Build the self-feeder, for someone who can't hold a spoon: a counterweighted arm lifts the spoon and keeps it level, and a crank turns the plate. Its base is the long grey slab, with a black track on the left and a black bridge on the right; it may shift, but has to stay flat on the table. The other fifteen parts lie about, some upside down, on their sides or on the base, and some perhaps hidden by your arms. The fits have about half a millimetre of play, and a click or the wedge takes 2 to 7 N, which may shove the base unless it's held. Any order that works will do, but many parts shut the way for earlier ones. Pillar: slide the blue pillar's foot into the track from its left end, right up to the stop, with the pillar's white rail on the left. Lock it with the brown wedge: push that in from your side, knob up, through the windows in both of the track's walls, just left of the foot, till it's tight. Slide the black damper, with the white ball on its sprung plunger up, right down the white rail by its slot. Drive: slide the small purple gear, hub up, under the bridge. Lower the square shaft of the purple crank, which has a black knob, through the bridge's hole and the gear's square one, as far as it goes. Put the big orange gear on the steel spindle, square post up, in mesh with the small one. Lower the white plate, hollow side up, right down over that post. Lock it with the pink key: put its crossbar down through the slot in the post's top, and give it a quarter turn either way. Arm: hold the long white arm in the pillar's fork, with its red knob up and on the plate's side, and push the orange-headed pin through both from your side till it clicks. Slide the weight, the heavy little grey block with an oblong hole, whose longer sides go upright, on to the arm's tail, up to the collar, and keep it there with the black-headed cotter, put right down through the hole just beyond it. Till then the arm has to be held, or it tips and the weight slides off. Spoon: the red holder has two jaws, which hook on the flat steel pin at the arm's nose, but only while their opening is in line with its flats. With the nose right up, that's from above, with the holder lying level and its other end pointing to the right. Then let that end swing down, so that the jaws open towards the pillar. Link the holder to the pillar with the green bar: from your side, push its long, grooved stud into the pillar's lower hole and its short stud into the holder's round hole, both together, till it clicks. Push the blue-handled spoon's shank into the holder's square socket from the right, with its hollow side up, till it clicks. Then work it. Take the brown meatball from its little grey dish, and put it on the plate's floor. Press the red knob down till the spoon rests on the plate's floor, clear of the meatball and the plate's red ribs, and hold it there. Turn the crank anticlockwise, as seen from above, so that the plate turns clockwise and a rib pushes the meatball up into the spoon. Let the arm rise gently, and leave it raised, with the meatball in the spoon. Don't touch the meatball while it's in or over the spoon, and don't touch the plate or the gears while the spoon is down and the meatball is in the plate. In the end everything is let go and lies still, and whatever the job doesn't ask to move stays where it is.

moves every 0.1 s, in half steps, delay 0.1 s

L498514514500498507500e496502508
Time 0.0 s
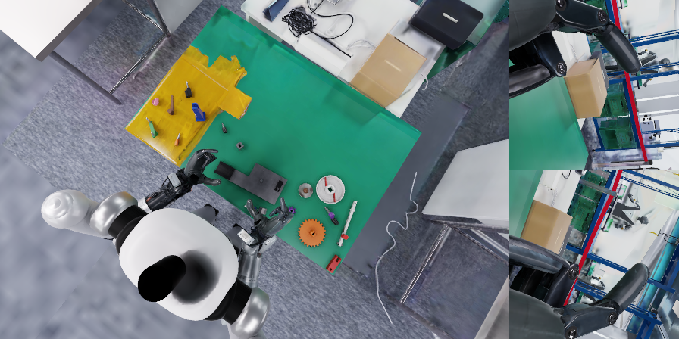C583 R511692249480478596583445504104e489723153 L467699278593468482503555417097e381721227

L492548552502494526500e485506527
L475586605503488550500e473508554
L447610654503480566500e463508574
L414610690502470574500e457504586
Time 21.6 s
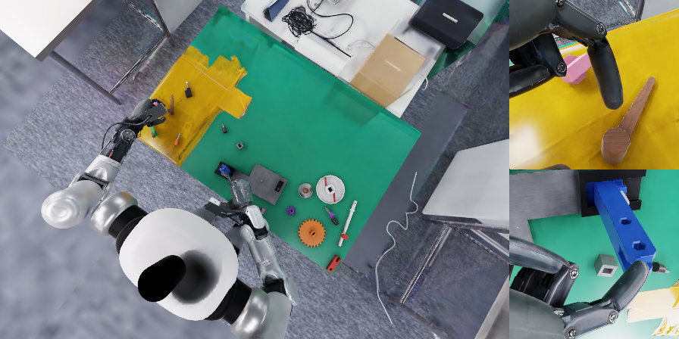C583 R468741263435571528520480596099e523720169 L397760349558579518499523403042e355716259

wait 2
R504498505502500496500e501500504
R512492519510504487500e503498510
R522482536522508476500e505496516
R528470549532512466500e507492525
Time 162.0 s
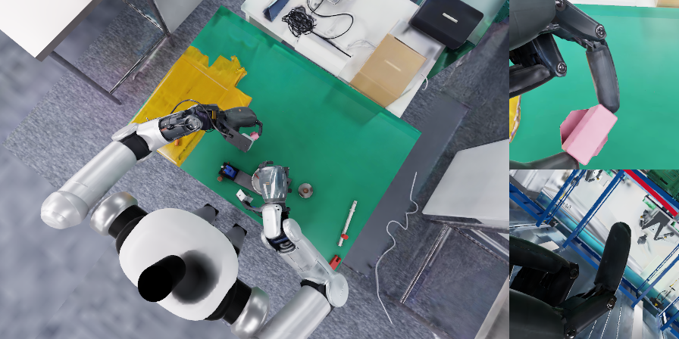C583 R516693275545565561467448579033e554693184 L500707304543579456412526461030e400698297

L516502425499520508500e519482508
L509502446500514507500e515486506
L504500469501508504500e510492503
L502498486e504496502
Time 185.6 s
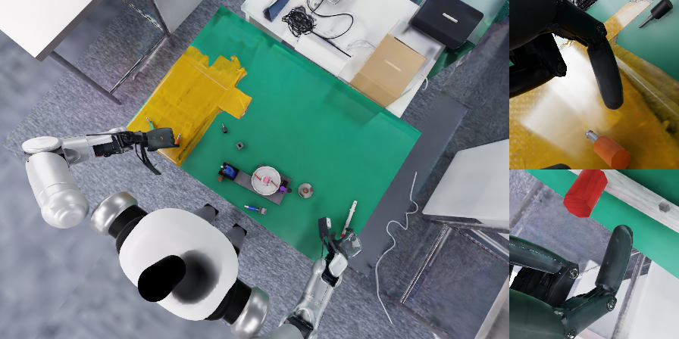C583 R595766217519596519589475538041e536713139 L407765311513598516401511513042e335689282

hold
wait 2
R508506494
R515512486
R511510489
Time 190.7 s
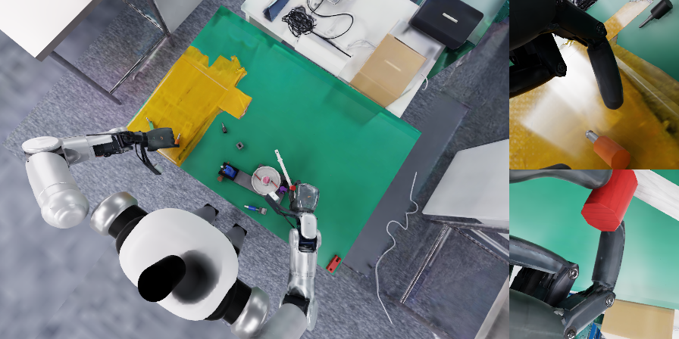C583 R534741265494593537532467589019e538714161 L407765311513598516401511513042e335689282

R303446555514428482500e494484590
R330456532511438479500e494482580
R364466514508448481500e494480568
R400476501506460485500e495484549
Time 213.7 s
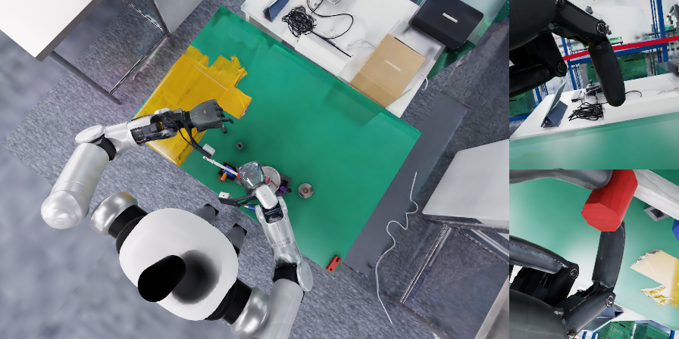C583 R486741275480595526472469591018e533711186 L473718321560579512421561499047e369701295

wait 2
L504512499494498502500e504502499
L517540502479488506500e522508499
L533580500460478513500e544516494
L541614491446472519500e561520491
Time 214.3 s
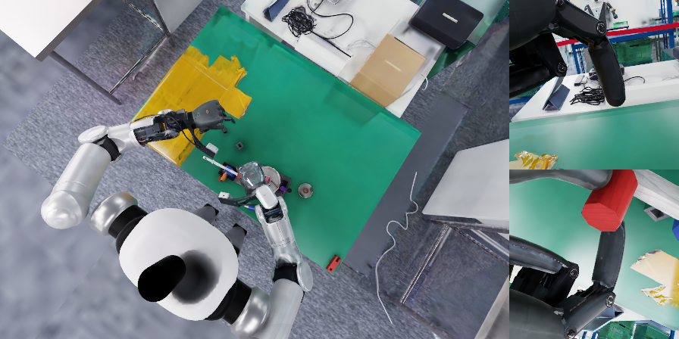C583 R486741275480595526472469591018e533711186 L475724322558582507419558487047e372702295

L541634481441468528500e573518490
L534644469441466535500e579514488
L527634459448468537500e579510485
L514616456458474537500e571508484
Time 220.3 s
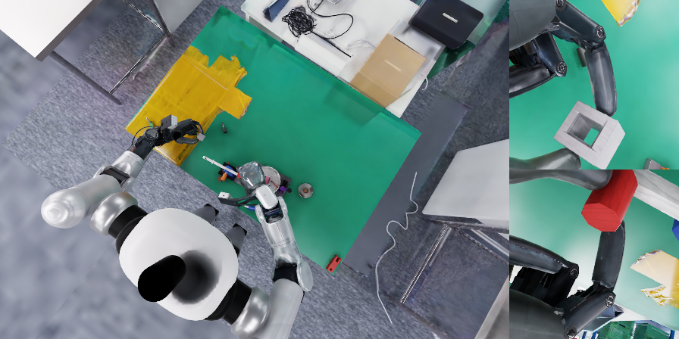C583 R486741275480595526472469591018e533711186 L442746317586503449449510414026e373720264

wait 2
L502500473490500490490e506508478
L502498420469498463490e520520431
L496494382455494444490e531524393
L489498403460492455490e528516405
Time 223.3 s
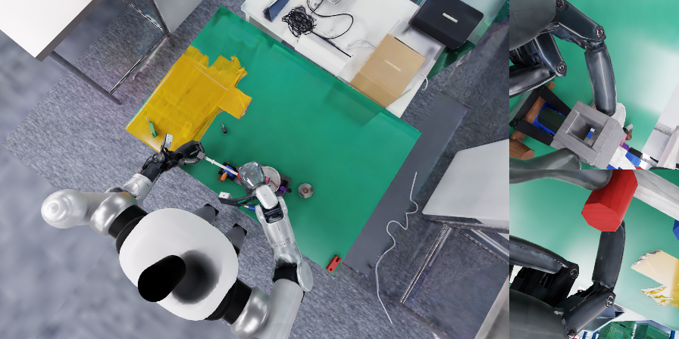C583 R487741275480595526472469591018e533711186 L444745296583463457455502411025e380723246

L504500499
L503500498
hold
hold
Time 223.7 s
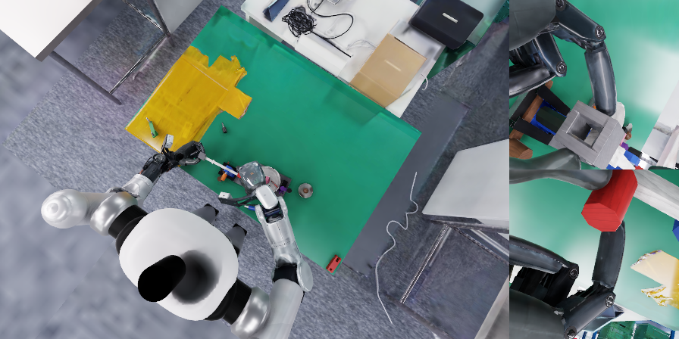C583 R486741275480595526472469591018e533711186 L445745296583463457455503411025e380723246

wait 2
L506500498
L511500494
L511500494
L509500495
L509502495
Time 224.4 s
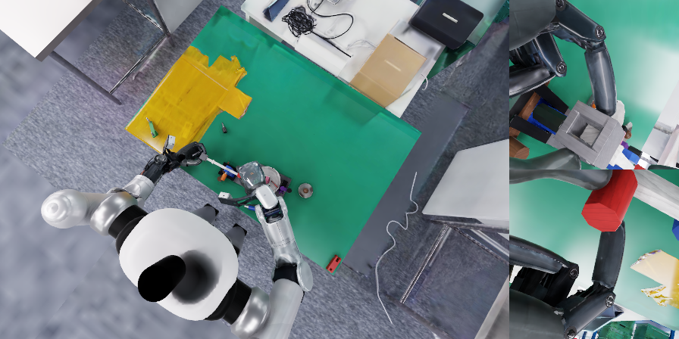C583 R486741275480595526472469591018e533711186 L447745295583464457455503411025e381724245

L511502494
L511500494
L509500495
L509500495
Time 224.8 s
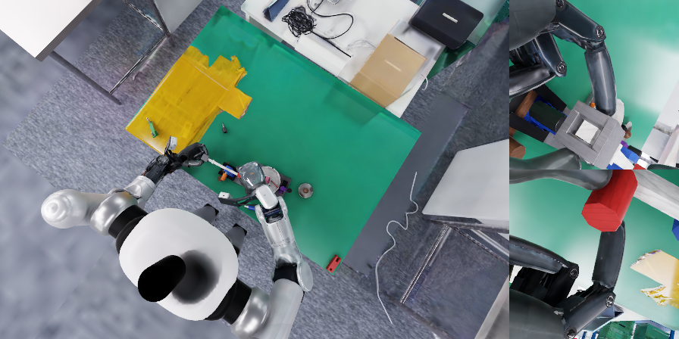C583 R486741275480595526472469591018e533711186 L448745294583464457455503411025e382724245

L508502497
L509502495
L509500495
L509500495e496500505
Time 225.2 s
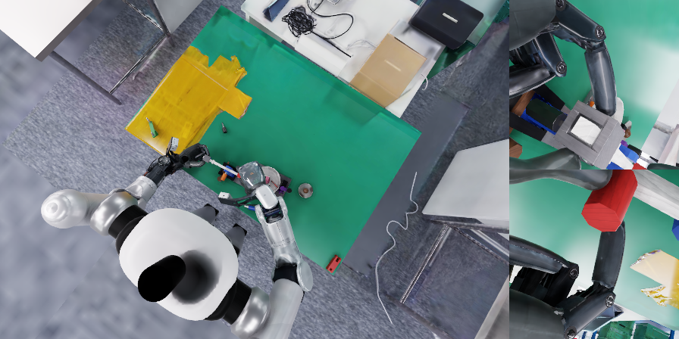C583 R486741275480595526472469591018e533711186 L450745293583463457455503411025e383724244

L509502495e496500508
L508502497
L508502497
L509502495
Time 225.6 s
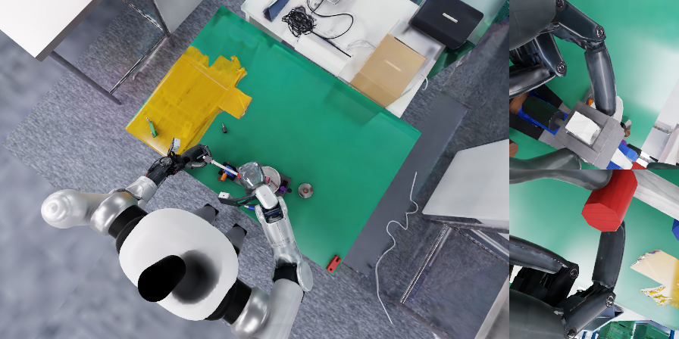C583 R486741275480595526472469591018e533711186 L452746293583463457455503411025e382724245

L509502495
L506500498502500499504
hold
hold
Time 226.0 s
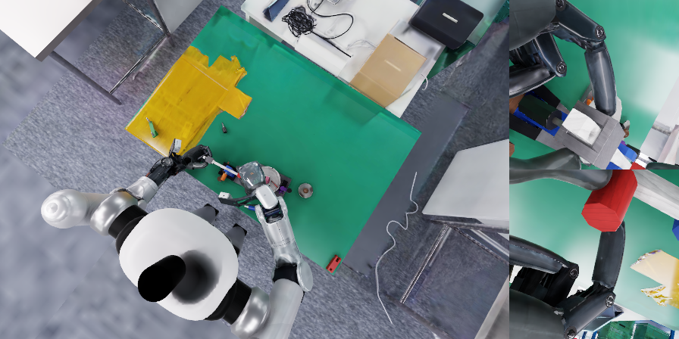C583 R486741275480595526472469591018e533711186 L453746292583463458456503410025e383724245

hold
hold
L502500499500502500523
L502500499500502500523
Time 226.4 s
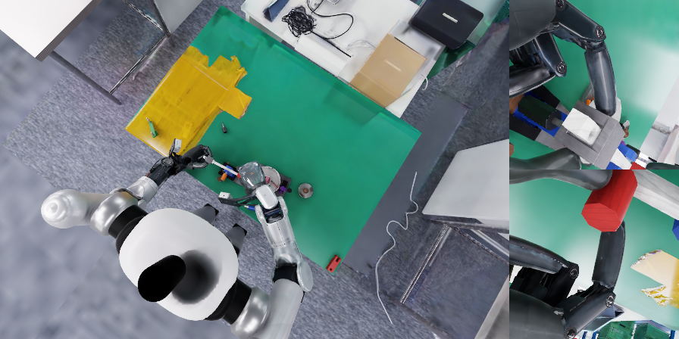C583 R487741275480595526472469591018e533711186 L453746292583463457455504411027e383724245

L502500499500500500513
hold
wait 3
L489494506
L480488510
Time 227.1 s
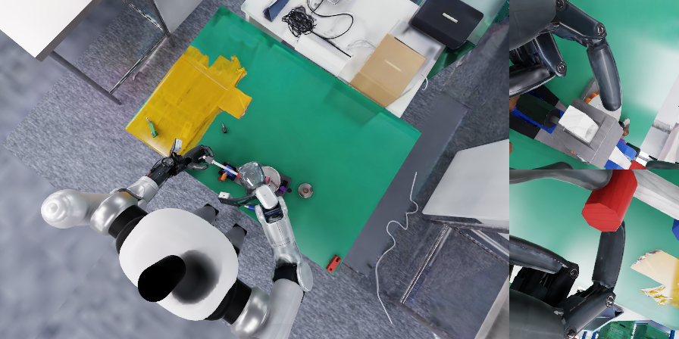C583 R486741275480595526472469591018e533711186 L453745292582463457455504411039e383724245

L483490508
L485490507
L482486509
L483488508
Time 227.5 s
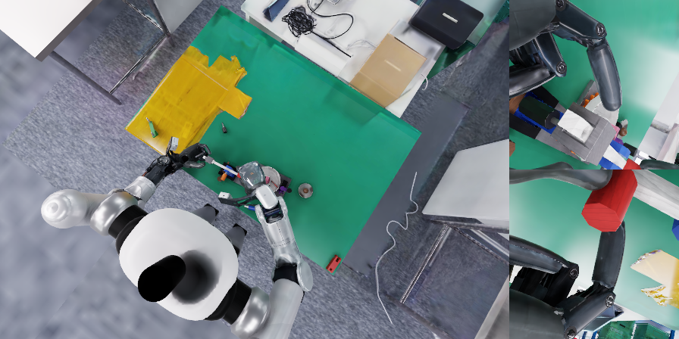C583 R486741275480595526472469591018e533711186 L450743294582463457455504411039e381724244

L483488508
L480486510
L483490508
L486490511509502508500
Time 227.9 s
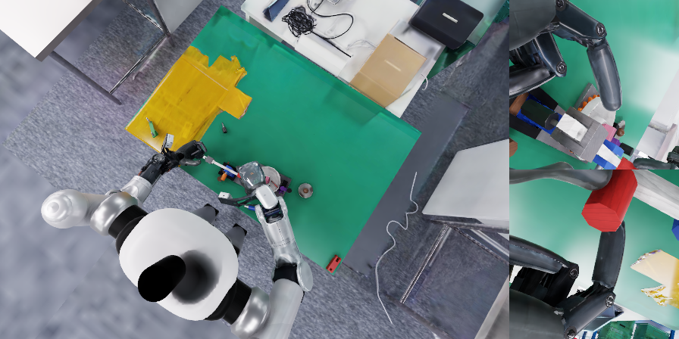C583 R486741275480595526472469591018e533711186 L446740296583463457455504411039e379723244

L486488518517504515500
L484486522519504515500
L493494523523506517500
L501500527526506521500
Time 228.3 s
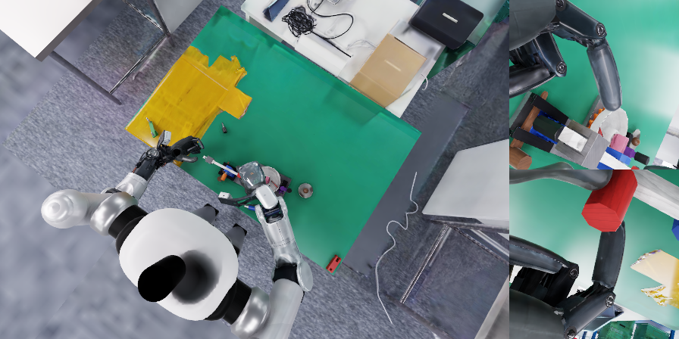C583 R486741275480595526472469591018e533711186 L444739299584477451452509413039e375723246

L504498522520504513500
L507502520518504514500
L510508523523506517500
L507504522520504513500
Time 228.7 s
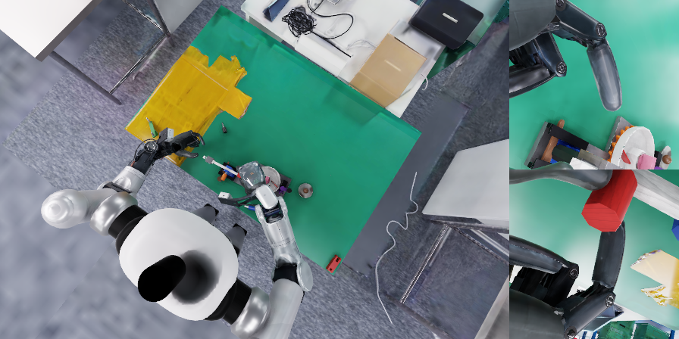C583 R486741275480595526472469591018e533711186 L444740303584495446448516416039e373723251

L507504520518504514500
L510510520522506519500
L509506521519506515500
L510508520520504513500
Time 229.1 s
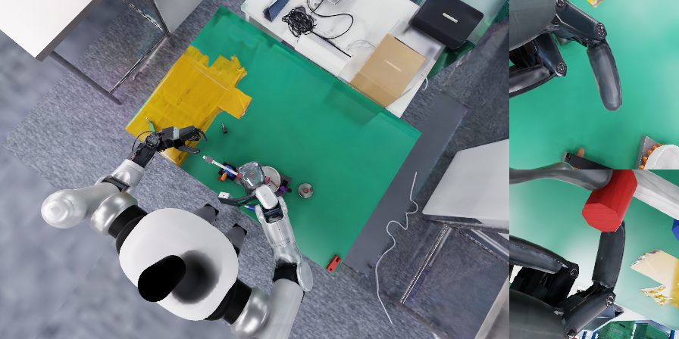C583 R486741275480595526472469591018e533711186 L446742307582513444443521421039e372722257

L510514520522504516500
L509512518518506514500
L510512520519506515500
L511514521523506517500
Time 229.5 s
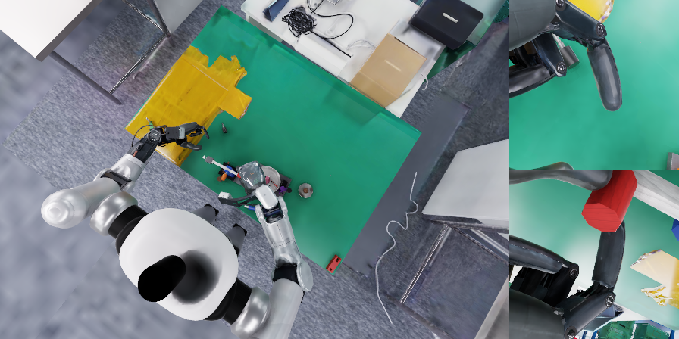C583 R486741275480595526472469591018e533711186 L447745311578529444438525426039e372720262

L511510517519504515500
L509512515518504514500
L511516517522506516500e494488532
L509512518519506515500e493488530
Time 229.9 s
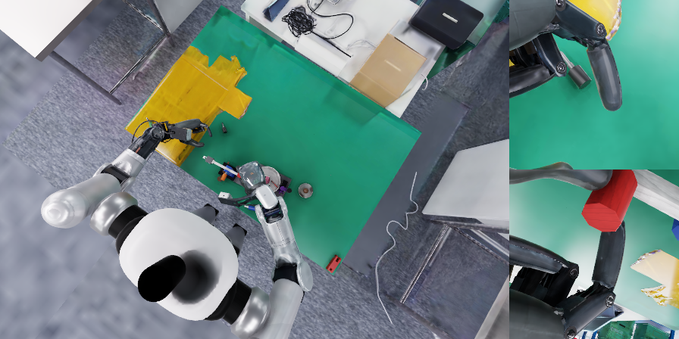C583 R486741275480595526472469591018e533711186 L449748315572546448432528432039e373719267

L508514517519506515500
L512518519523506517500
L511514514519504515500
L511512514519504515500
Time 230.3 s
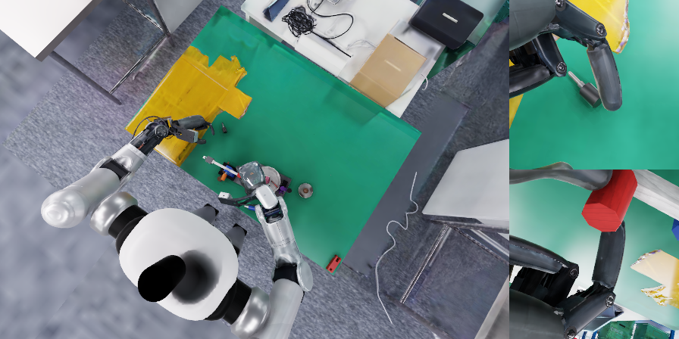C583 R486741275480595526472469591018e533711186 L451751318563562453427529439039e373717272

L511516517523506517500
L511512517518506514500
L509514515518504514500
L511518517523504517500
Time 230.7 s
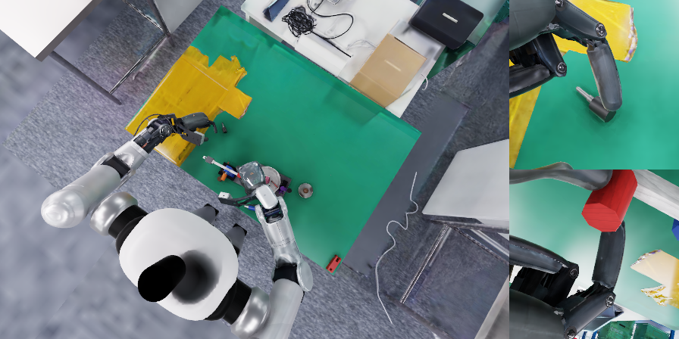C583 R486741275480595526472469591018e533711186 L453754321554574461421529445039e374716275

L510514513519504515500e503490520
L511514511519506515500e504490522
L511518514523506520500
L511512511518504514500
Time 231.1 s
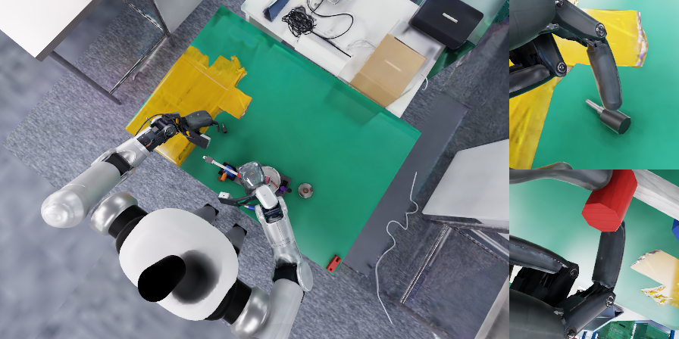C583 R486741275480595526472469591018e533711186 L455758324543586472416527452040e375714278

L511510511517504512500
L511514511519506515500
L514514512519506515500
L509508505510502510500
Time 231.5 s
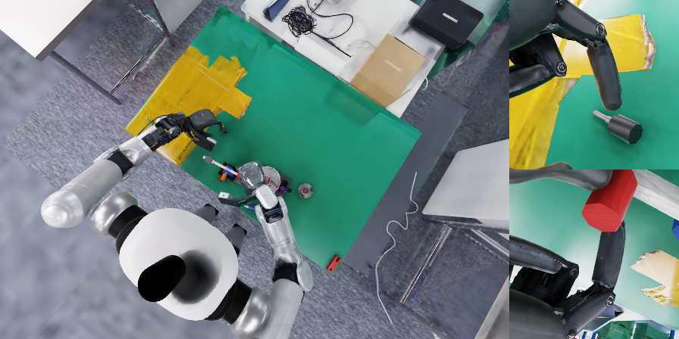C583 R486741275480595526472469591018e533711186 L457761326533593483412523458040e377714280

L508506504509502508500
L509508505513504510500
L513508507516504511500
L510508507513504510500
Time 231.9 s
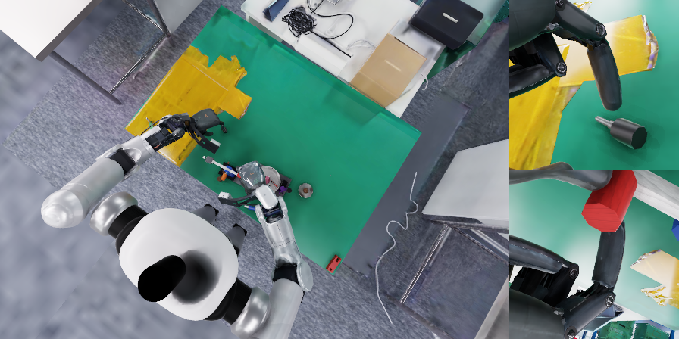C583 R486741275480595526472469591018e533711186 L458763328525596491410520462040e379713282

L508504504508502507500
L508504504508502507500
L508506504510504507500
L508506504510504507500
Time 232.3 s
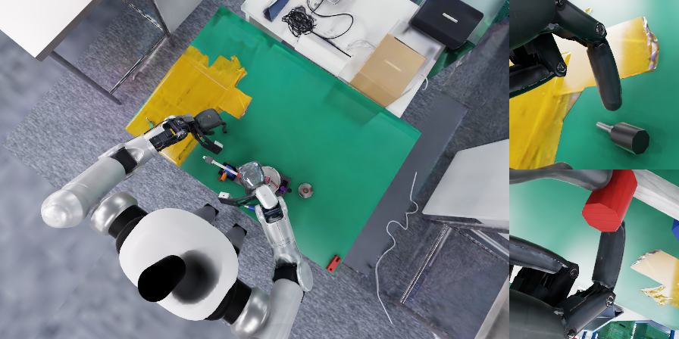C583 R486741275480595526472469591018e533711186 L459765329520598497408517465040e381713282

L507506502508502507500
L507506502508502507500
L508506504510502507500
L507502502506502505500
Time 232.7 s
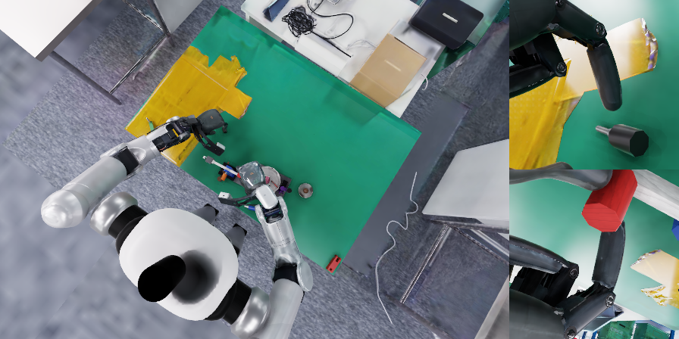C583 R486741275480595526472469591018e533711186 L460766329515599503407515467040e383712283

L507502502506502505500
L505506504510502507500
L507508502510502507500
L507506502509504508500
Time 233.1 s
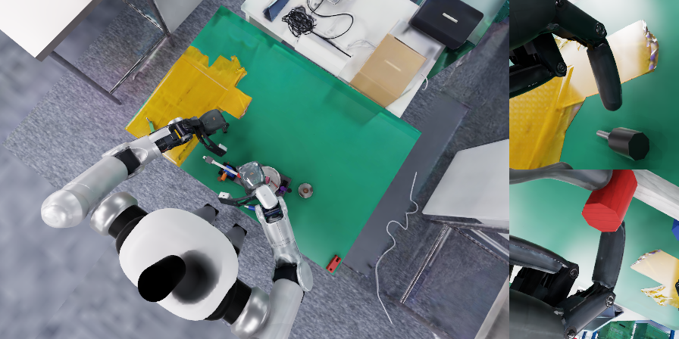C583 R486741275480595526472469591018e533711186 L461767330510599509406513469040e384712283

L507506502510504510500
L507506502510502507500
L504504499505502504500
hold
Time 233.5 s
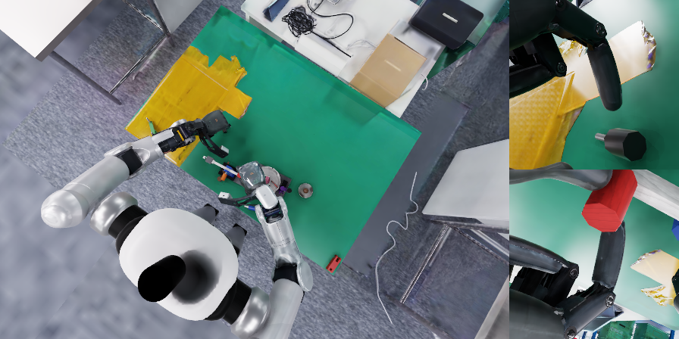C583 R486741275480595526472469591018e533711186 L462768330505599516405509472040e386712283

hold
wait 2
L502510503
L506520505
L508524504
